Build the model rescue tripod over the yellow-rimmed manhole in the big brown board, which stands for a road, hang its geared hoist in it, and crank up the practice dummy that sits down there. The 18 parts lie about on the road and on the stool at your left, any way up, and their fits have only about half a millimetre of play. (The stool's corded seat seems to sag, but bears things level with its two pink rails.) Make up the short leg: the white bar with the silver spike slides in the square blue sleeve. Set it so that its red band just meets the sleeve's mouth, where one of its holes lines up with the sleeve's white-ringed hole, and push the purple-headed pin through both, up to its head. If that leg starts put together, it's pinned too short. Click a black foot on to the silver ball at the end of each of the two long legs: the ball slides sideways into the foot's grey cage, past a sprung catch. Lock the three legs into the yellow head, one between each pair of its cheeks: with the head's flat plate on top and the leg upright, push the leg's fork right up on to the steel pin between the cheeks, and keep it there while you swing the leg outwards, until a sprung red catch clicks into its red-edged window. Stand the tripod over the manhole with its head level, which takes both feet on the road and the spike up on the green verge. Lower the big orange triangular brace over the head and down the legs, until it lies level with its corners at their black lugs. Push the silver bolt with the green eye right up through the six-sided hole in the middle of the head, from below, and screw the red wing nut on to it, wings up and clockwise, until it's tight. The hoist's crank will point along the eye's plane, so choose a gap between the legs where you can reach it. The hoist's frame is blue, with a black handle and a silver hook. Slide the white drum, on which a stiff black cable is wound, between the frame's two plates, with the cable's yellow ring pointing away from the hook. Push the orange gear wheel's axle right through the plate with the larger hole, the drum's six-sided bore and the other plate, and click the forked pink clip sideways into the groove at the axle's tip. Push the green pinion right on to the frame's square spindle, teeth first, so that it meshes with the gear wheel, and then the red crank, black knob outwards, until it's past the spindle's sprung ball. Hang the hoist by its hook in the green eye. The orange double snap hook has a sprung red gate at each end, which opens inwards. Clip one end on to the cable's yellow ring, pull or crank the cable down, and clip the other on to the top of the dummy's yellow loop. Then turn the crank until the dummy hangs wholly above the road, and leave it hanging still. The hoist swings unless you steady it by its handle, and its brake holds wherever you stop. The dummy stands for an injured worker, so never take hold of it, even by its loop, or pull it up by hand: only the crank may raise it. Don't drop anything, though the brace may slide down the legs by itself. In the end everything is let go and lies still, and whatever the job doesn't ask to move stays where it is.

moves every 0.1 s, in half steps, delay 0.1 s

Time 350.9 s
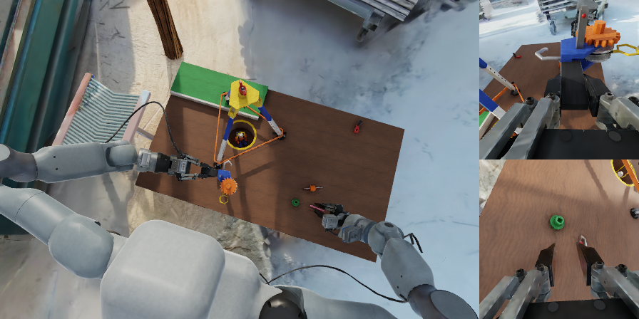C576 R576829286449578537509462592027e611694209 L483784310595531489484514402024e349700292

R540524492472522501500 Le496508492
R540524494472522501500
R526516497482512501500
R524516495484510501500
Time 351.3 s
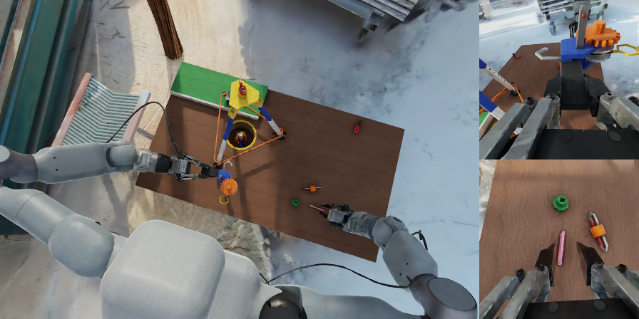C576 R582833285452582530522478595027e611693215 L483784310595531489484514402024e349701291

R524516493482514503500
R526518495482514501500
R518512495490508498500
R514508497492506498500
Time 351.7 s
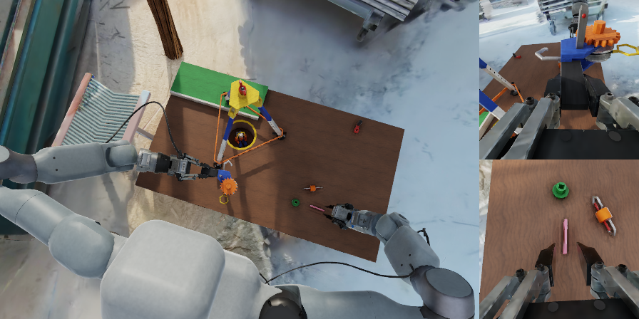C576 R585835284453584526529487595027e611693220 L483784311595531489484514402024e349701291

R514508497490506500500
R514508499492506500500
R514508499492506500500e500508504
R512508499492506500500
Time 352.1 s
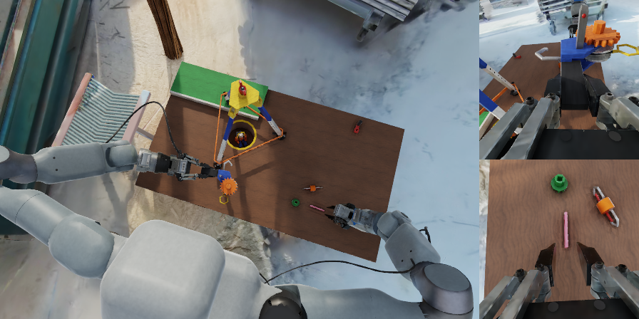C576 R587837283453585522533493594027e611694221 L483784311595531489484514402024e349701291

R512506503494508500500
R512506499492506500500
R508504502
R506502504
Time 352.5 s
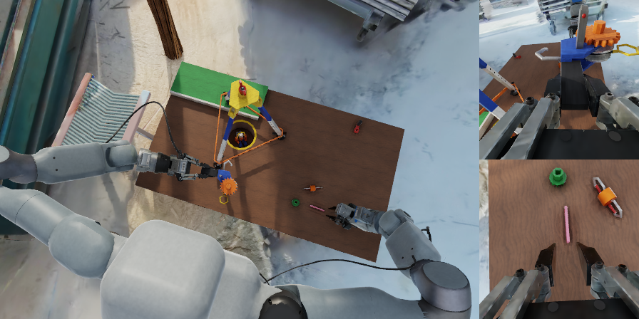C576 R589837283453586520536497593027e611695223 L483784311595531489484514402024e349701291

hold
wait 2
R500506504
R498510504
R496510506
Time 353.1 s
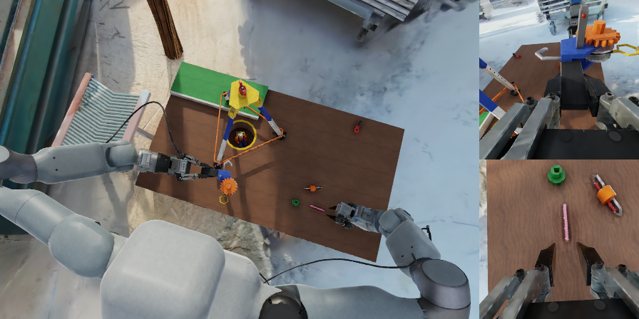C576 R589839283453586520536498593027e611695225 L483784311595531489484514402024e349701291

R494510506498500500500
R494512508
R496512506
R496512504
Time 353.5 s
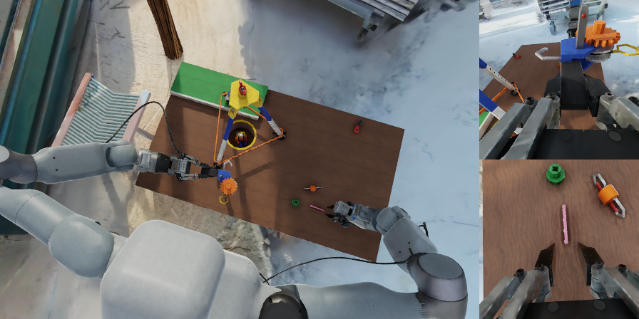C576 R588841284453586519536499593027e611696227 L483784311595531489484514402024e349701291

R494510506
R494510506
R494510506
R494512504
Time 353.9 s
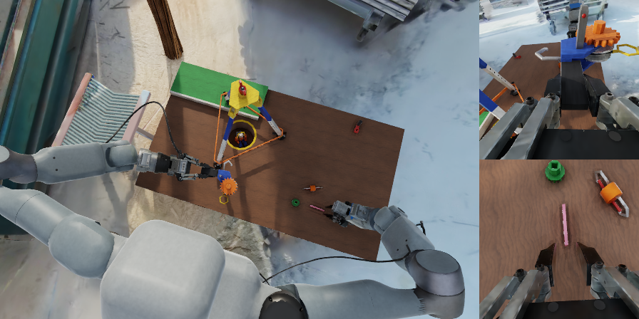C576 R586843284453586519536499593027e611698229 L483784311595531489484514402024e349701291

R494510506
R494510504
R492510506
R492510504
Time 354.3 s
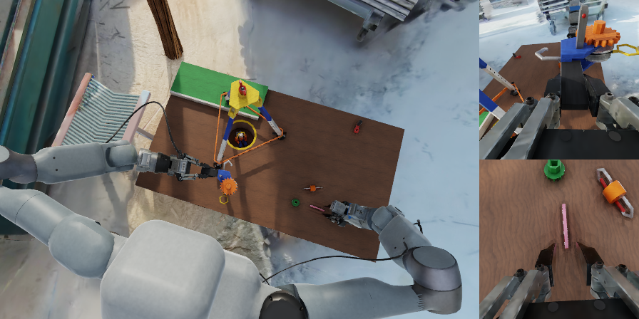C576 R585845285453586519536499593027e610699231 L483784311595531489484514402024e349701291

R494510506
R494512506
R494510506
R496506504498500500473e497500518
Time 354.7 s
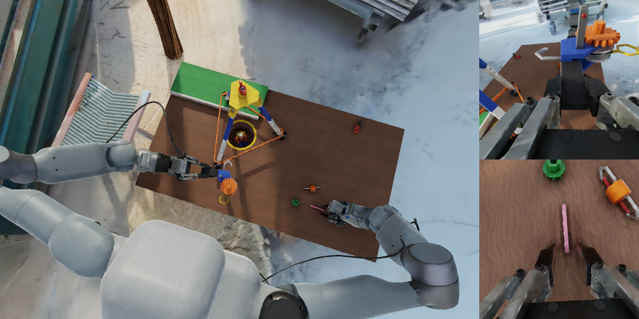C576 R584847285453586519536499593023e610700233 L483784311595531489484514402024e349701291

R500500500500500500473
R500500500500500500482
R500498498
R500496498
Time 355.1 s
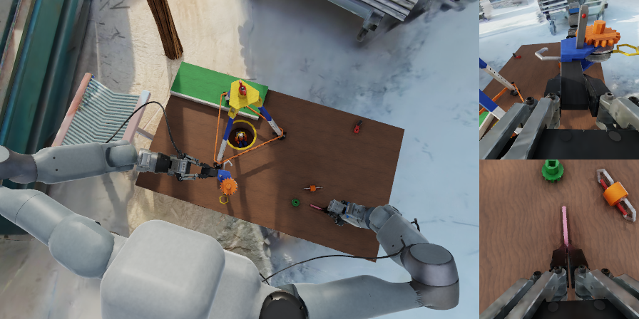C576 R585846286453586520536498593003e610700232 L483784311595531489484514402024e349701291

hold
hold
hold
hold
hold
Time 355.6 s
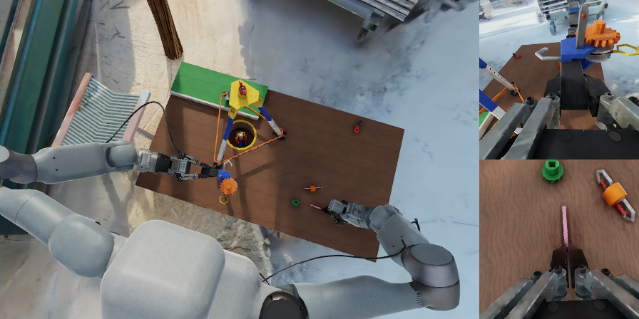C576 R585846286453586520536499593003e610699231 L483784311595531489484514402024e349701291

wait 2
R492462498498502504498
R484422499496504506498
R458426506491510516498
R434448507487514525498
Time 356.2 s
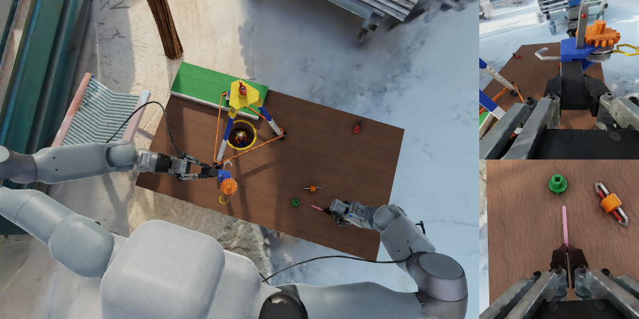C576 R581835285449584518540505592003e611695227 L483784311595531489484514402024e349701291

R432464499483514527498
R434464501483514527498
R436466501483514527498
R434466499483514527498
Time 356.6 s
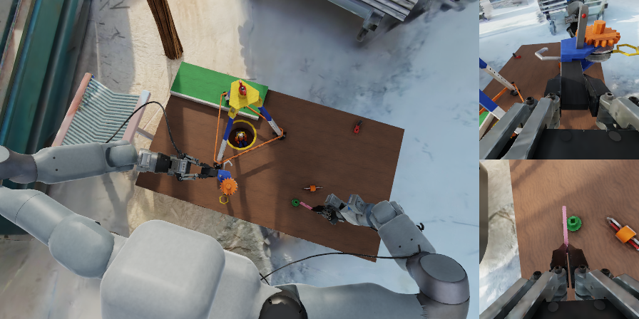C576 R566827284433573514548527584003e611695226 L483784311595531489484514402024e349701291

R434466499483514527498e502512496
R432466499483514527498e502514494
R434466499483516527498
R434466497481516527498
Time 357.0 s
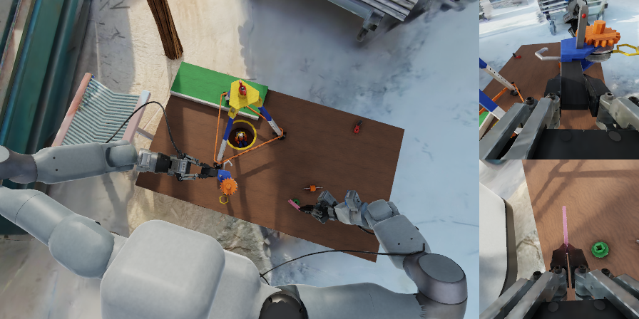C576 R554821284423563513549544575003e611697226 L483784311595531489484514402024e349701291

R434464497481516527498
R434464497483514527498
R432464497483514527498
R432466497483514527498
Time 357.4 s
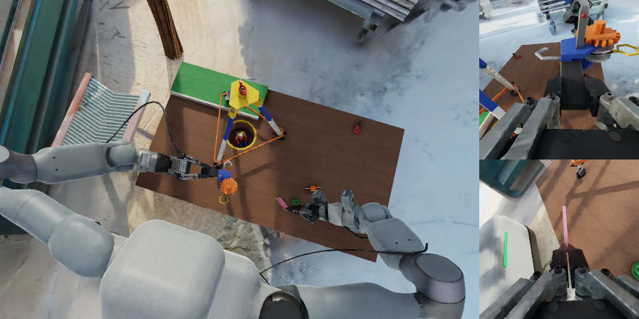C576 R541813283414549516547562562003e611699226 L483784311595531489484514402024e349701291

R432466497483514527498
R432466495481514527498
R432464495481514529498
R430464495483514529498
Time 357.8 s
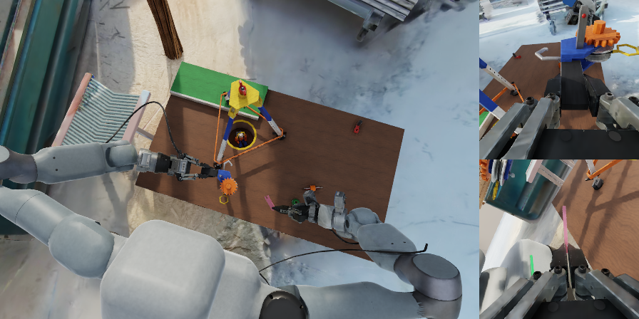C576 R526805283408532521538580547003e611701228 L483784311595531489484514402024e349701291

R432466495483514527498e495508526
R432464495481514527498e495506532
R432466493481514527498
R432466493481514527498
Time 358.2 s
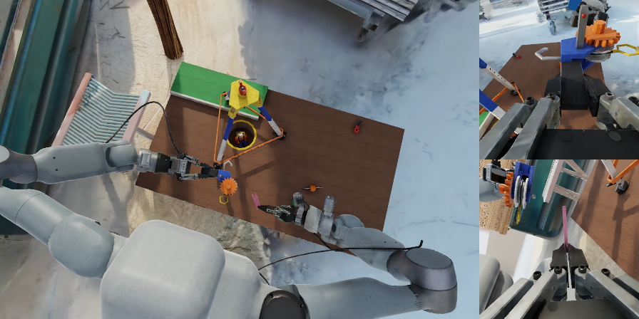C576 R515799283406519528528590533003e610703231 L483784311595531489484514402024e349701291

R456480492489508517498
R462480496493506514498e494504534
R462478502491510516498e490506542
R456480494489508517498
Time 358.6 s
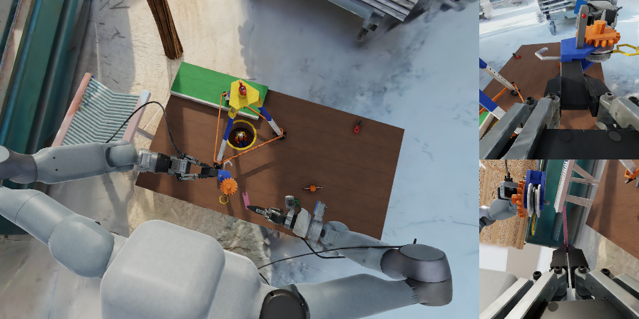C576 R505793283406508534517596523003e609706235 L483784311595531489484514402024e349701291

R474490495492504510498
R478490497494504508498
R480488503496506508498e490500535
R478488499494504508498e488500543
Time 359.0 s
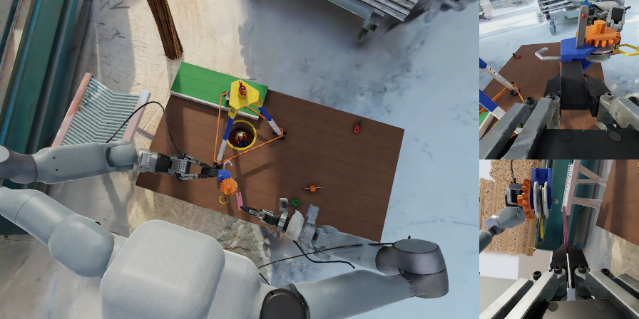C576 R501791283408504538512597519003e608707238 L483784311595531489484514402024e349701291

R480492495494502506498
R486494499496502506498
R486494497496502506498e489502529
R486494501e488500535
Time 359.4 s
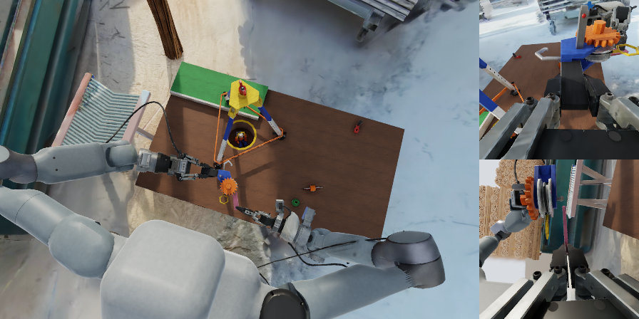C576 R498790282408501539508598516003e607708243 L483784311595531489484514402024e349701291

R486494497498502504498
R490494500
R494498500
R496500502e493498516
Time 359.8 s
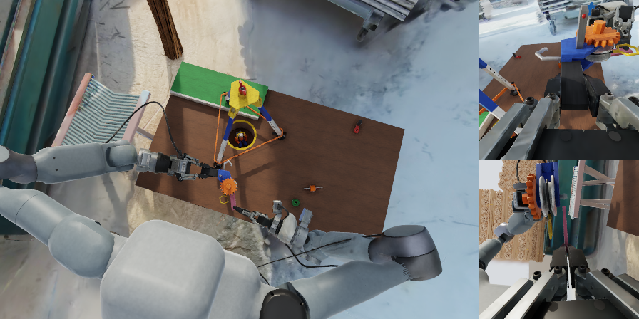C576 R497789282408500540506599515003e605708247 L483784311595531489484514402024e349701291

Re495498516
hold
hold
hold
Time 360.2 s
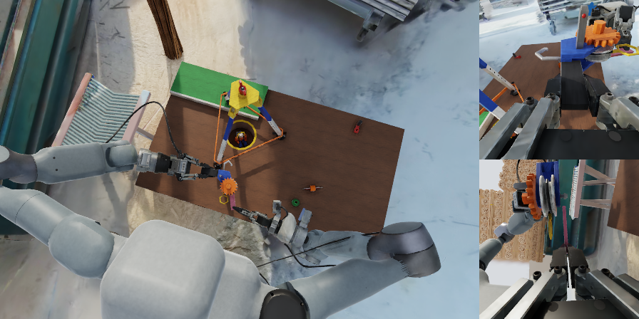C576 R496789282408500540506599515003e605708248 L483784311595531489484514402024e349701291

R496498504498502498498
R494496506
R492494506498500496498
R494498506e491486522
R494496508e489490527
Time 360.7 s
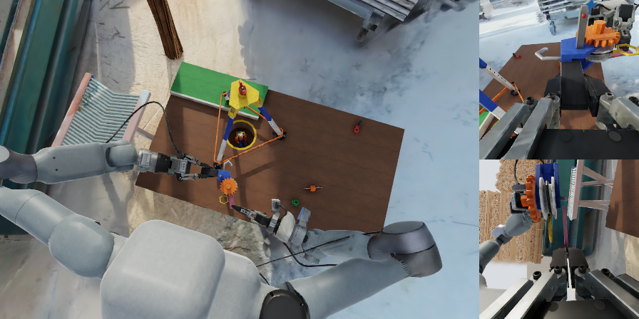C576 R495788284409502541508599513003e605706249 L483784311595531489484514402024e349701291

R494498506
R498498506
hold
hold
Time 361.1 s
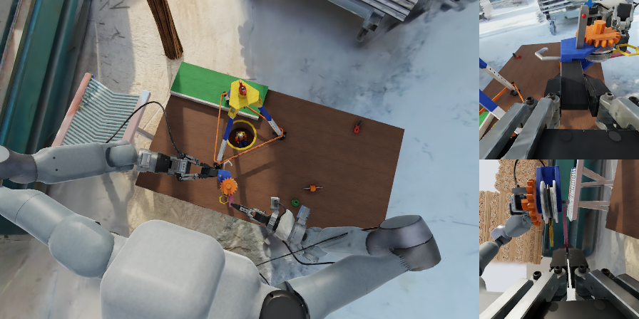C576 R495788284409502541509599513003e604705252 L483784311595531489484514402024e349701291

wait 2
R500500504
R498500508
R498500510
R501500512
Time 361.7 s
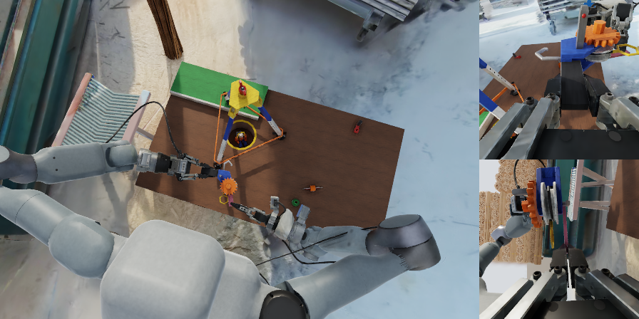C576 R494788285409502540508599513003e603705253 L483784311595531489484514402024e349701291

R501500512e491494520
R501500512e489494525
R500500508
R500500510
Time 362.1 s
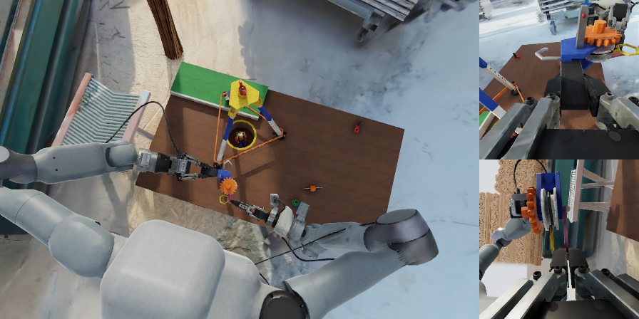C576 R494788287409503540508599513003e602704255 L483785311595531490485514402024e349701291

R501498512
R500500500
R500500500 L502498496
L502498496
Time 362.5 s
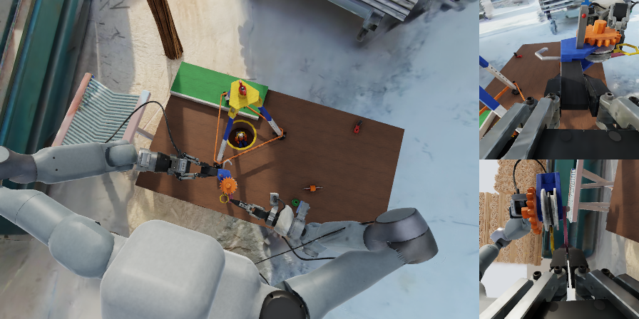C576 R494788288408503540508599513003e602704256 L483785311595531490485514402024e349701291

L502498496
hold
hold
R502500500
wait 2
R502500504
R502500506e493496514
R500500508e491494518
R500500510
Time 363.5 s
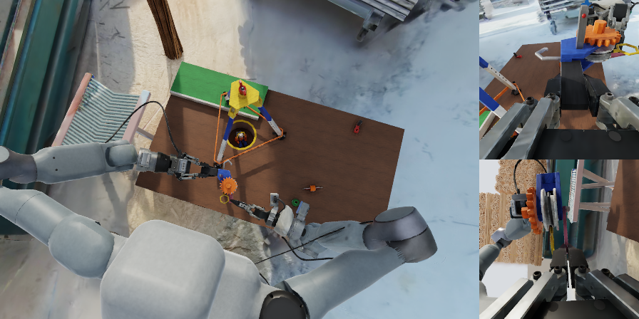C576 R494788288408502540508599513003e601704257 L483785311595531490485514402024e349701291

R500500500
R500500500
hold
L498500504
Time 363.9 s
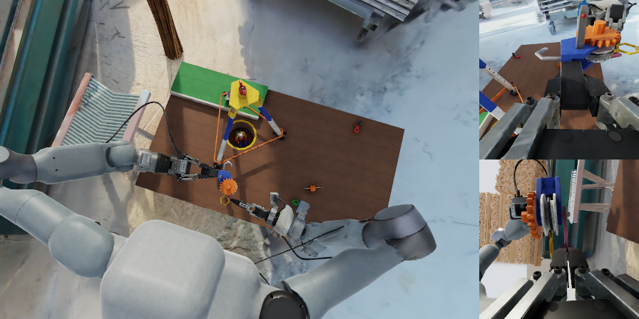C576 R494787288409502540508599513003e601704258 L483784310595531489484514402024e349701291

L498500504
R500502500498500500514 L498500504
R500502500498500500514 L498500504
R500502500500500500511 L498502504
L498502504
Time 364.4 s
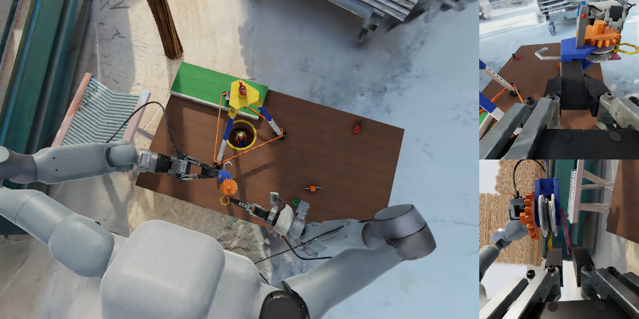C576 R494788288409502541508599513015e601704258 L484784310595530489484514402024e349701291

L498502504
L498502504
L498502504
L498502504
L498502504
L498502504
L498502504
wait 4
R528502489500498498534
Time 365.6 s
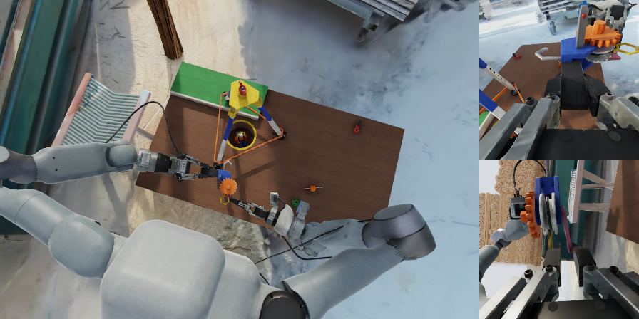C576 R495787288408502540508599513019e601703256 L483784311595531489484514402024e349701291

R557502477500498496534
R569508479500498492525
R556520491499492482508
R546530504499486472500e504446492
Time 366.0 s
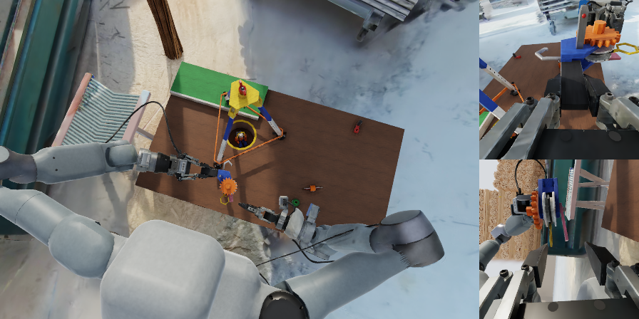C576 R504789284407508537513598513048e602698254 L483784311595531489484514402024e349701291

R540532510501484468500e496442498
R540530510501484468500
R538532508500482466500
R540534508500482466500
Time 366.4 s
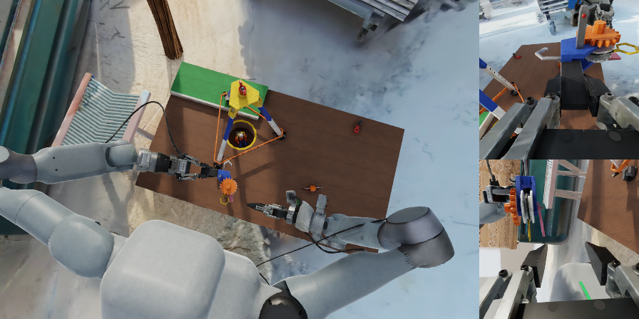C576 R513797285408532523536592517048e600686257 L483784311595531489484514402024e349701291

R540534508501482468500
R540534508501484468500
R540532508500484466500e477456517
R538532506500482466500
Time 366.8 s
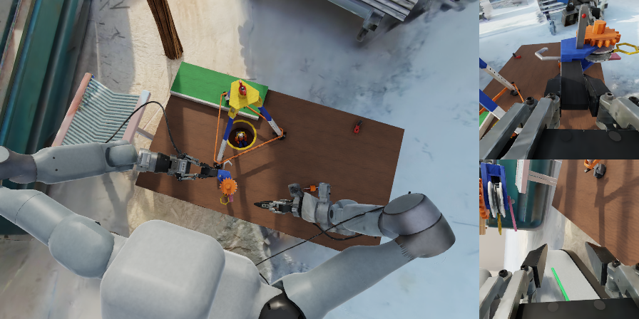C576 R520804287415550514552582523048e595678261 L483784311595531489484514402024e350701293

R530526507499484472500 L520520489494504506490
R526522503499488478500 L539542478490508510490
R528522503499490478500 L551550468490512510490
R518514501499494486500 L529532481494506508490e528518537
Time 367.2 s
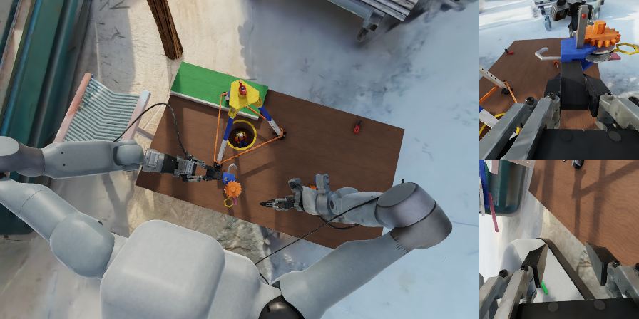C576 R526809288424565506563572528048e590672266 L490791307592535484480508402024e355702300

R516512503499492488500 L529532481494506508490e527520533
R522518501499490482500 L539540476490508508490
R528520505501488478500 L549550468488512511490
R516512501499494486500e490488504 L527534483494506508490
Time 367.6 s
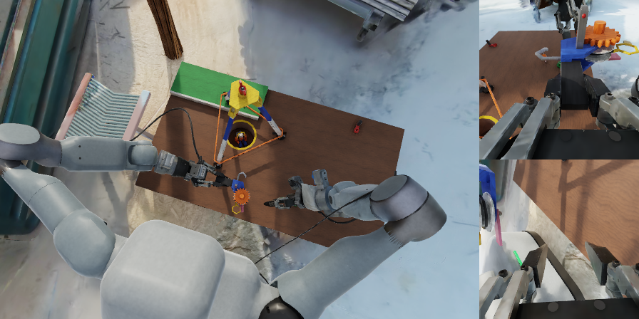C576 R530812289432574501570564533048e586669269 L497799303588541476474500403024e364706310

R514514499499494486500e490492504 L529532483494506508490
R518516501499490482500 L539542476492508510490
R522518503499488480500 L551550470491512512490
R512510501499492488500 L529532483494506508490
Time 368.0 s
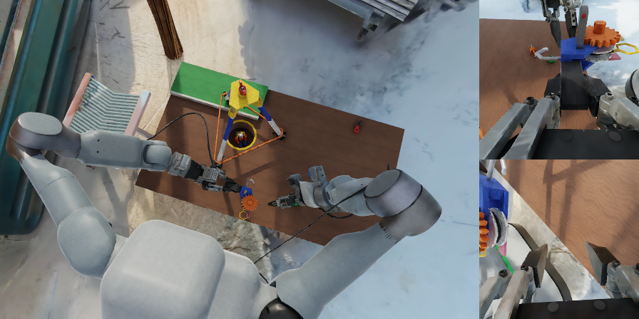C576 R534815289441580497574556537048e583667272 L504807299584545470470494405024e373709317

R514512501499494488500 L529532485494506506490e537526520
R522518503501490482500 L537544478492508510490e551536526
R524520503501488478500 L549550470490510510490
R514510501499494486500 L531530483494506506490
